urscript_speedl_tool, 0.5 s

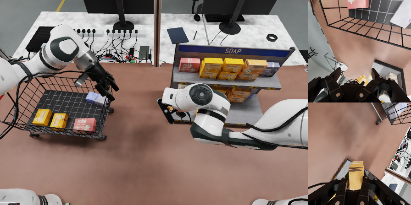R 90 754 459, -18 89 43, -50 -46 73, 34. L -180 686 477, 54 76 -37, 4 42 91, 89. Camera 1011, 0 84 54, 100 0 0

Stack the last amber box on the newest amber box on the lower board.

speedl(in_tool([-0.111, -0.035, 0.026, 0.27, -0.02, 0.37]), a=5) # right
rq_move(255) # right
speedl(in_tool([0.115, 0.005, -0.035, -0.05, 0.16, 0.45]), a=5) # left
rq_move(1) # left
